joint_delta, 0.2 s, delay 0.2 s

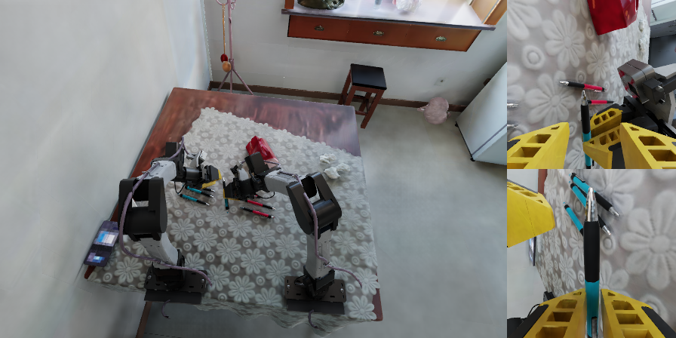R joints 32 111 65 -14 -44 27, 299 92 74, -6 78 -62, 26 -59 -76, 9. L joints 7 96 57 -33 53 -9, 343 138 114, 28 -76 -58, -2 -61 79, 41. Camera -190 -15 968, 57 1 -82, 6 -100 3

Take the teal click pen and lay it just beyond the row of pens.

R495498502500486500491 L495501486507492497499
